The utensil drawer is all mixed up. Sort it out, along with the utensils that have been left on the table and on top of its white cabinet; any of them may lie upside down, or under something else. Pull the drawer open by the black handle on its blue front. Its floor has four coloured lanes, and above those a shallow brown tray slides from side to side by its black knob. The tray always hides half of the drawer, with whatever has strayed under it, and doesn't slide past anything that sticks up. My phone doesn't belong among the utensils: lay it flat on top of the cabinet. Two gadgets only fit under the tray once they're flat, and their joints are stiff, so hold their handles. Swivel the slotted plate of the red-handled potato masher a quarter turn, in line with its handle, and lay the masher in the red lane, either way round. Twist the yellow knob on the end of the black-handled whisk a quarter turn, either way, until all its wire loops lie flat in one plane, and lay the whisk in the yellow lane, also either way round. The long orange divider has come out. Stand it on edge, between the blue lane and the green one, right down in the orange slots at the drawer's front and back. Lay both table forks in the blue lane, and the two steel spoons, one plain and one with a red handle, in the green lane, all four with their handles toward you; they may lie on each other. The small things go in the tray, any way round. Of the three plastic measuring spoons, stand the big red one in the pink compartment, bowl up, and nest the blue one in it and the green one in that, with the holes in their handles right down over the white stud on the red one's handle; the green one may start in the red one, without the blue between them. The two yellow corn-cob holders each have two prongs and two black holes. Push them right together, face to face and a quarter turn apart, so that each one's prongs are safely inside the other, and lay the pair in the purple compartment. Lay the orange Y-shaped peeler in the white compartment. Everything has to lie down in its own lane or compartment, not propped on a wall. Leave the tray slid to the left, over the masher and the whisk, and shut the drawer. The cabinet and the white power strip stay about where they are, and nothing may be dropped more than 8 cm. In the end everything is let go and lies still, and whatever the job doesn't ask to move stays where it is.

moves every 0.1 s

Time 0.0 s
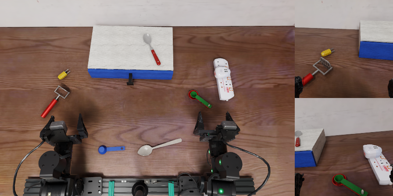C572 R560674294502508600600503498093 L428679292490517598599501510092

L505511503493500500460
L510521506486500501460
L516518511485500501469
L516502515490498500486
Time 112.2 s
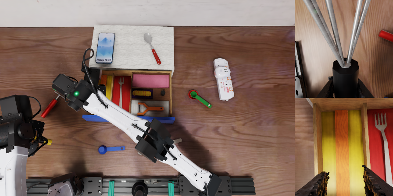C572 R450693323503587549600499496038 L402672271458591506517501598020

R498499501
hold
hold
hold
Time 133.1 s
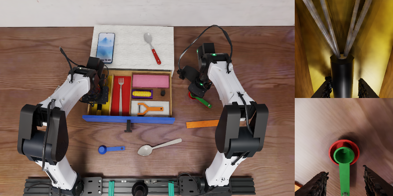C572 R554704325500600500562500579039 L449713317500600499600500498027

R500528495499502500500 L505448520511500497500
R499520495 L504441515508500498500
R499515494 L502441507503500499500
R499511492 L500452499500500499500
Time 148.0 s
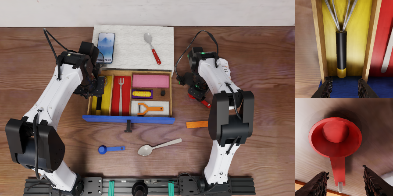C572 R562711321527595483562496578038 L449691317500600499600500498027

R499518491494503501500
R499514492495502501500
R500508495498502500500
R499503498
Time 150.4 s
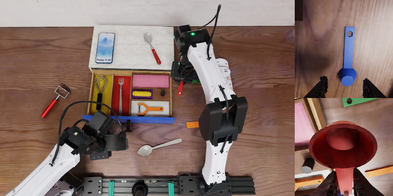C572 R533688329498599490597499474015 L463700266515599502510500401037

R447485516499570512490 L501505494499503499500
R447492514493570512490 L501503495499502499500
R448495510489570512490 L501502497
R452503509486565511490 L501501498
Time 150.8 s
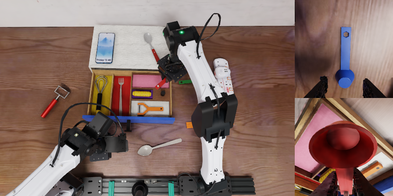C572 R517688332481598490559503420015 L463701265516599501508500400037

R456509509485560510490
R464514513490547509490
R471517516494537508490
R482515510496524506490
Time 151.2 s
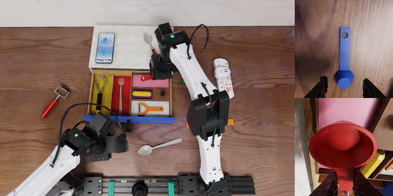C572 R506694338468595496517502402015 L463701265516599501508499400037

R490513506497514504490
R495507502498507502490
R497502500499504501490
R498500499
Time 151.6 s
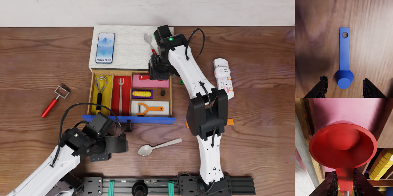C572 R505697339465594497508500400015 L463701265516599501508499400037

R498499499
R498498500
R498497500
R498497500
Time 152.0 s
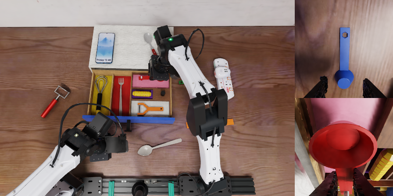C572 R505697339465594497507500400015 L463701265516599501508499400037

R499497500
R499498500
R500498501
R500498500
R500498500
R500498500
R500498500
R500498500
R500498500
R500498500
hold
hold
R500498500
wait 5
R500507497499500499490
R499516494497500498490
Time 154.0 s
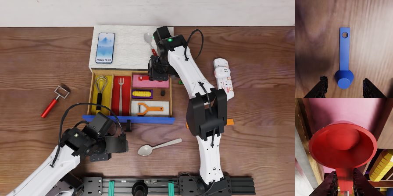C572 R504698338465594496508499400015 L463701265516599501508499400037

R498519497498500498490
R497518502501500499490
R499516504
R502514502
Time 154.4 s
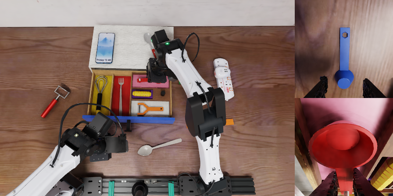C572 R503701338465594497508500400015 L463701265516599501508499400037

R502510503
R502510502
R502510502
R502509502
R502510502
R502510502
R502509502
R502509502
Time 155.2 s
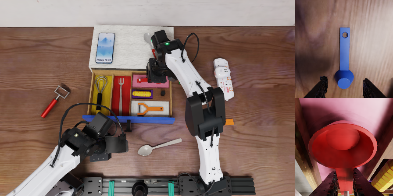C572 R503703338465594497508500400015 L463701265516599501508499400038

R502506502
R501502502
R501498503
R500498503
R500498502
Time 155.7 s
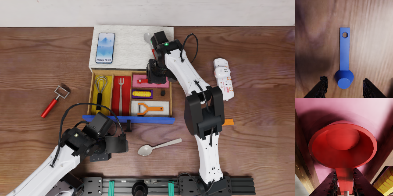C572 R503704338466594496508499400015 L463701265516599501508499400038

R500498502
hold
hold
hold
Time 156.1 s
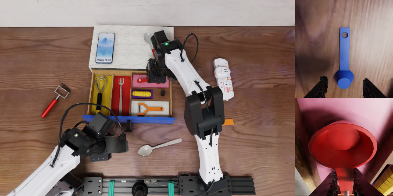C572 R503704339466594497508499400015 L463701265516599501508499400038

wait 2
R500499500501500500516 L508500499499500500500
R500498500501500501516 L516501498498500501500
R500495502502500501512 L521501500
R499493503502500501500 L523498505500497500500
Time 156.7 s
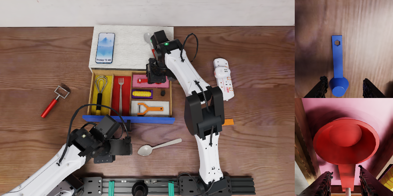C572 R503704340465594498508500400030 L466703263515599498505497400038

R498480508504500502500 L521494510502497499500
R496468513507500503500 L517493511503496498500
R498460507504500501500 L510494509502497499500
R502460496499500500500 L506494508501497499500
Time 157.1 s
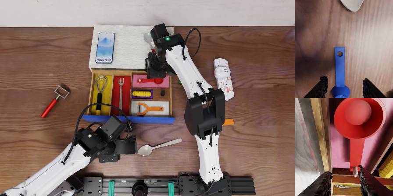C572 R502694342464593501508504400030 L471702264517599499506498400038

R504468492497500499500 L505495508
R504480491496500499500 L505495507
R503493493497500499500 L505495507
R502501497 L505495507
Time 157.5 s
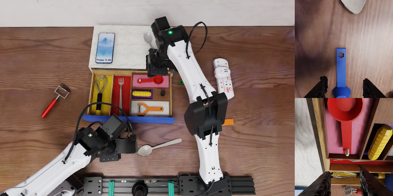C572 R502686340465594499508502400030 L472702264517599500507498400038

R502503498 L503496505
R502503497 L501498503
R502503498 L500499502
R502503499
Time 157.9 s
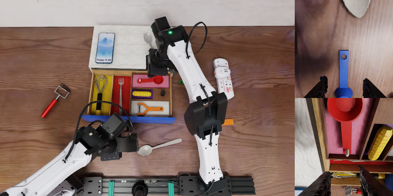C572 R502687340465594499508502400030 L472701265517598500507499400038

R502502499
R501501499
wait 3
L485512496499500502500
L470523493497500503500
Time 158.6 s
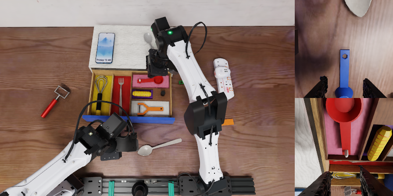C572 R502687339465594498508501400030 L472701266517599500508499400038

L465535489496501504500
L469538488496504503500
L483533493500505500500
L491529497501504499500
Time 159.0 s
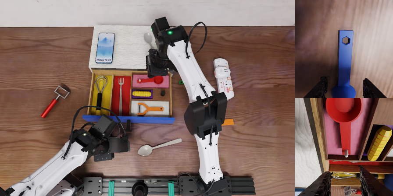C572 R502687339465594498508501400030 L463712265515599500510499400038

L496522497501504499500
L497516497500503499500
L496511495
L495508493
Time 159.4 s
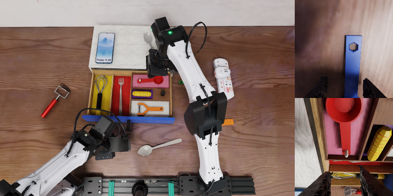C572 R502687339465594498508501400030 L464715267517599503508501400038

L495508491
L495507492
L495507492
L495507492
L497505494
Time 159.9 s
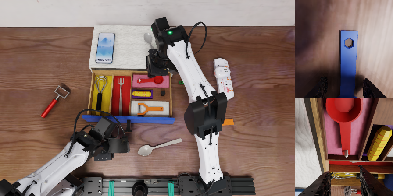C572 R502687339465594498508501400030 L463717266516599501508500400038

L499502496
L501501498
hold
hold
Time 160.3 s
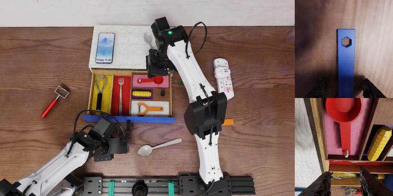C572 R502687339465594498508501400030 L463717265516599501507500400038

R505484486504496503508 L501500499500500499462
R510468472507493505508 L501500499500500499462
R511454469517488510500 L501496505503499499486
R508441476527484516500 L501493508505499499486
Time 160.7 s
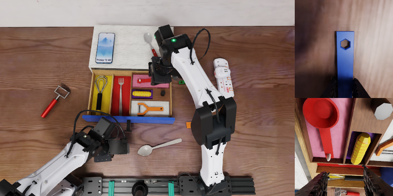C572 R506685331463593500515506401037 L463717264518598500506498400015

R508442476533480520500 L505485513508499497486
R508451472535476522500 L508479517510499496490
R507454469539471524500 L507468516508495495490
R505451467544468525500 L506458514505492495490
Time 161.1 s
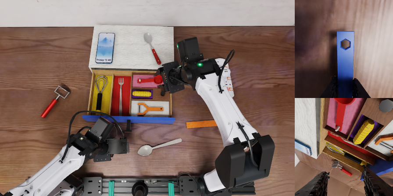C572 R511673325442578524527547416037 L464712266521598504507503400015

R503446466548466526500 L507452511502481491490
R501443463550464526500 L508451508499471488490
R497455465543467524500 L513456512497460480490
R492468468535469522500 L519460520497452474490
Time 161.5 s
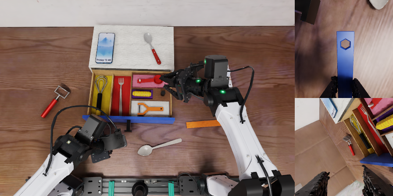C572 R514662319421550535530582452037 L465701267529595509528501404015

R485476476528475517500 L524463525494448469490
R482476484525481513500 L526466525490447465490
R483476490520487509500 L526474524483448463490
R487479492514491505500 L524482521477450461490
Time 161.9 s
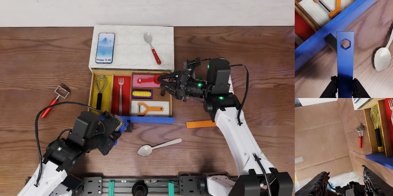C572 R510658317410529531525595482037 L475690279554578531571478433015

R489484491508493504500 L524485521472454458490
R492487491505495503500 L524483522470457456490
R494489491503495502500 L525483525467462454490
R494490491503496502500 L526485527464466452490
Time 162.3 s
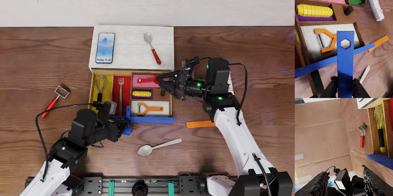C572 R510657317409528530524596485037 L484682290572554544568434469015

R494489491503496502500 L526485529463472452490
R494488492504496502500 L526484530462477451490
R495490492503496502500 L526479532463484452490
R497491494503497502500 L526477533464490452490
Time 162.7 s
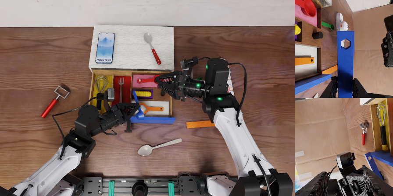C572 R508655316408526528523596487037 L494673302584522550527404498015

R499494496 L522465528473497456490
R499497498 L519453526481501458490
L513450519490503467490
L509457514494503476490
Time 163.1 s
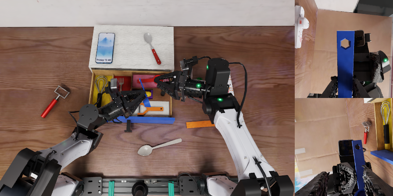C572 R508654315407525527523597489037 L499661308587494548490401507015

L505475509494502486490
L504484508496501492490
L503489507497500495490
L503489507499500497490
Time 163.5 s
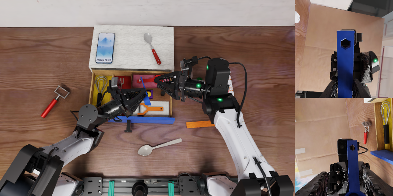C572 R508654315407525527523597489037 L499658309588488547481403512015

L502489507500499497490
L502489507501499497490
L501493506
L501496504
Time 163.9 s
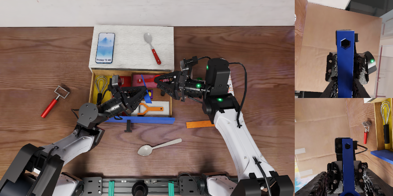C572 R508654315407525527522597489037 L500656310588487546479403512015

L500497503
L500498502
hold
hold
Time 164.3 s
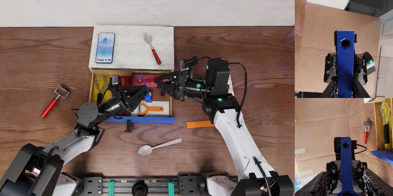C572 R508654315407525527522597489037 L500655310587486547478403512015

hold
hold
hold
hold
R492505497499499499500
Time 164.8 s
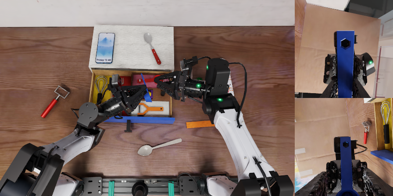C572 R508654315407525527523597489037 L500655310587486547478403512015

R483510493498498499500
R479511498498500499500
R480509505498504499500
R485507512498507499500
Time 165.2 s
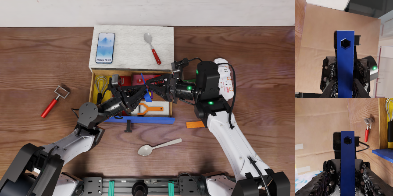C572 R500655313406523525522597493037 L500655310587486547478403512015

R489509515496508499500
R495511514496508499500
R498511512496506498500
R500510509496505498500
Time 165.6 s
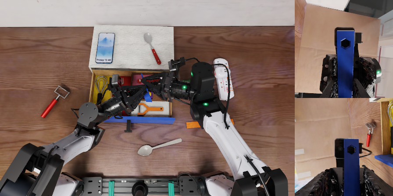C572 R498655315407523529522597492037 L500655310587486547478403512015

R501509508497503499500
R501508507497502499500
R501508506497502499500
R501507506497502499500
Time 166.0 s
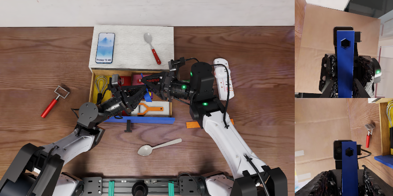C572 R497655316408524530522597491037 L500655310587486547478403512015

R501507506498502499500
R501505505
R501502503
R500500502
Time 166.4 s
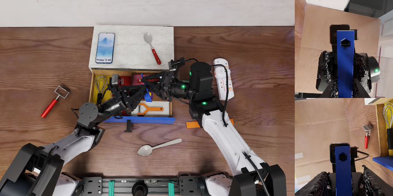C572 R498657317408525531523597489037 L500655310587486547478403512015

hold
hold
hold
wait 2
R500498500500500500463
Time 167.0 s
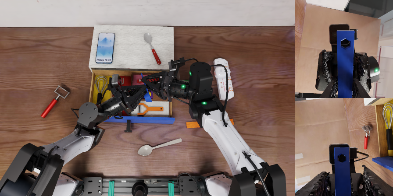C572 R498657317408525531523597488037 L500655310587486547478403512015

R500498500500500500463
R500499500500500500485
R500499500500500500485
R500499500500500500485
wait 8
L499495499501500499516
R500498499 L499491497502500499516
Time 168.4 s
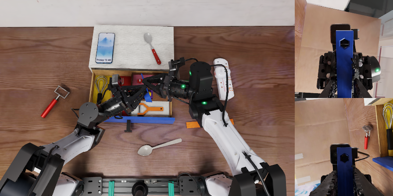C572 R498657317408525531523597488015 L500656310587486547478403512017

R501498500 L495490495502500499512
R501497500 L492490494
R503495502506498500490 L482489489506498500500
R505494504510497499490 L470487485510496501500
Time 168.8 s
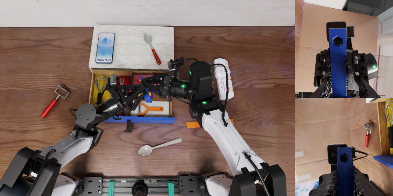C572 R497656316408525529523597490015 L497652309586483547477403508029

R507497510518492495490 L455483484519489507500
R507500516526488491490 L449484485524483513500
R505507521532481487490 L447503493523478525500
R502514522536476484490 L446518502519474533500
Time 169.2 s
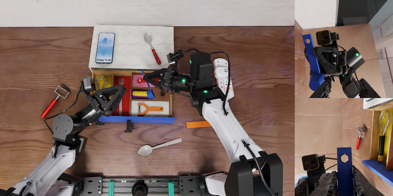C572 R498659322408531524534594507015 L480647307577484561492402484029

R499520523539472481490 L443538512513473543500
R498523523542469480490 L441548517510474550500
R498526522544465479490 L435552518507479557500
R498530523545462478490 L430544518506484562500
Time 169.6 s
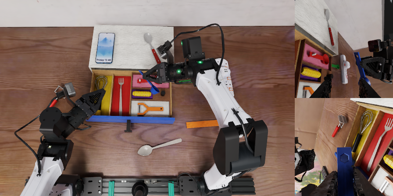C572 R498668327413548505546580539015 L459666311558523578544410494029

R499534522545458476490 L426535515503494565500
R499537519544456475490 L424535512499501566500
R498538516544453474490 L422538510493511564500
R500538515541452473490 L422542507486518562500
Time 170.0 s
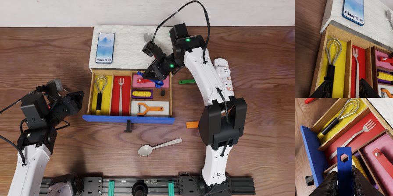C572 R498678332430570492537546581015 L434680314530561573588452504029

R503538514537454474490 L422540506482527557500
R505538512532456475490 L422537506480533552500
R506538509525464480490 L424536503477539543500
R506538508519471484490 L427535501475542536500
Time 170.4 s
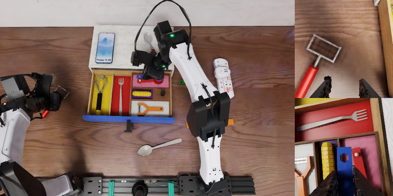C572 R497687335452587493506512599015 L409693315513588545598495483029

R504535508513481490490 L441529495476540525500
R502534508509488494490 L454522489477537517500
R501531503504493497490 L472513487483528509500
R501527498500496498490 L483508489488519504500
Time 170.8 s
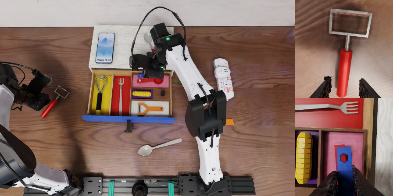C572 R498693340457590500495497600015 L395699313508598520587502451029

R500520495498497499490 L493505491493511501500
R499516493497498499490 L497505494496506500500
R499514493496498499490 L500505494497502499500
R499514493496498499490 L501505494497500498500
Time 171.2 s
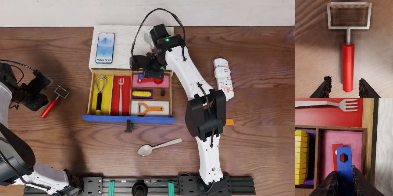C572 R498694340458591501494496600015 L394698313507598517583504444029

R499513493496498500490 L501505494497499497500
R498513493496498500490 L502505494497499497500
R498513493496499500490 L502505495497499497500
R498510494497499500490 L502503497
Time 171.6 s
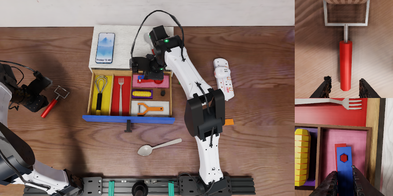C572 R498696340459591499493498600015 L394699312508599515583501445029

R499506496
hold
hold
R499498501
